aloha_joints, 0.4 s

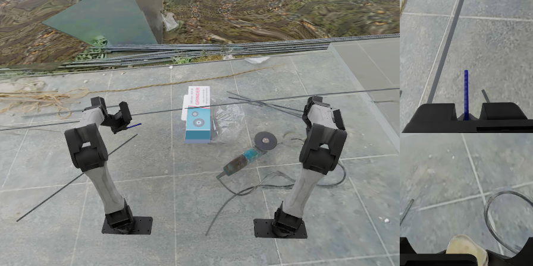R joints -19 118 93 -54 38 74, 376 -516 65, -7 -63 -77, -99 13 -2, 60. L joints 19 118 90 -42 34 84, 457 406 44, 44 -43 -78, -87 -40 -28, 6. Camera -198 -22 946, 57 4 -82, 3 -100 -3
[0.340, 2.061, 1.566, -0.737, 0.591, 1.471, 0.08, -0.340, 2.055, 1.619, -0.939, 0.665, 1.295, 0.81]

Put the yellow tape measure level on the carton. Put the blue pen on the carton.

[0.348, 2.059, 1.566, -0.763, 0.589, 1.480, 0.00, -0.338, 2.066, 1.618, -0.947, 0.676, 1.303, 0.60]
